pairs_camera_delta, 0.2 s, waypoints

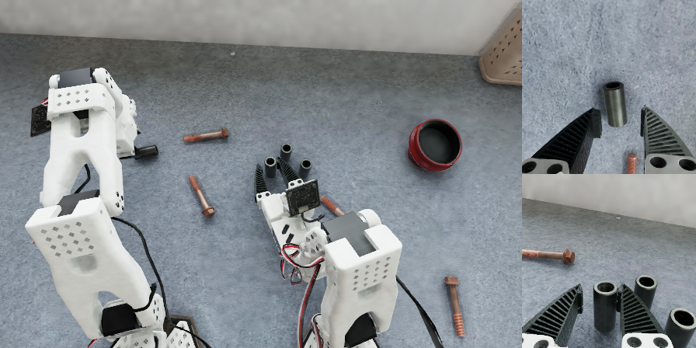R 24 -11 457, -33 -75 57, 94 -30 15, 17. L -192 -51 459, -4 31 95, -18 -94 30, 26. Camera 451, 2 -40 -91

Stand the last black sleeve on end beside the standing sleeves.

R: position x=+0 y=+0 z=+0 rotation rx=-0.1 ry=+0.2 rz=-0.1 grip=-17 | L: position x=-5 y=+6 z=+3 rotation rx=-1.1 ry=-0.5 rz=-2.2 grip=+1
